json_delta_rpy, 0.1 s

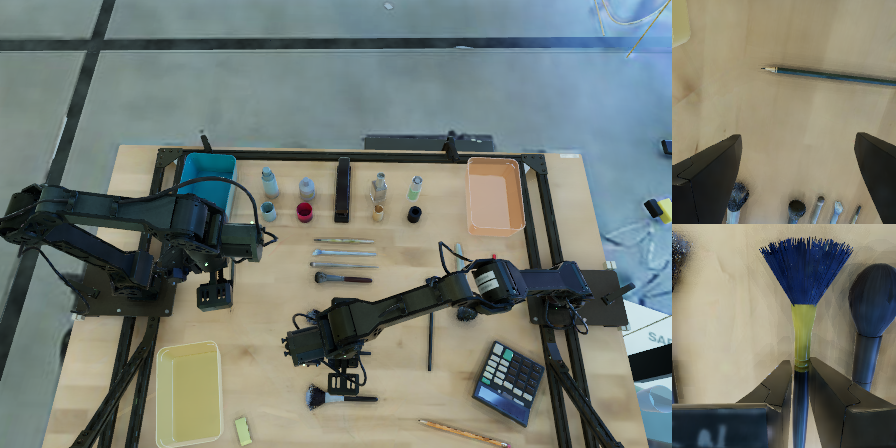R -135 10 39, -1 1 -100, 100 -2 -1, 8. L -6 255 167, 0 0 -100, 99 17 0, 60. Camera -297 22 1046, 41 1 -91, 2 -100 0

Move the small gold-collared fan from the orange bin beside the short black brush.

{"right": {"position": {"x": 0.1, "y": 0.7, "z": -4.3}, "grip": 0.00}}
